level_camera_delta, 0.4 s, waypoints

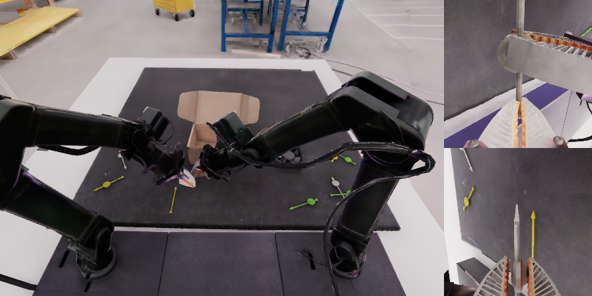R -69 526 448, -71 67 19, 68 73 -3, 15. L -82 523 407, 69 72 -3, 73 -69 -1, 2. Camera 629, 0 69 72, 100 0 0

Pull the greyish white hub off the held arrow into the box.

R500500516500500500485 L499501500500500500498
